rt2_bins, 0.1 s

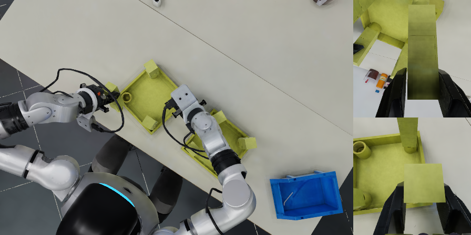R 322 33 96, 23 67 -71, 94 -33 -1, 30. L 227 189 145, 54 -20 -82, -7 96 -28, 31. Camera 228 -22 1043, 4 3 -100, 55 -83 0

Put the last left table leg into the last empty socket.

0 128 128 128 128 128 128 255 128 126 128 133 121 120 255
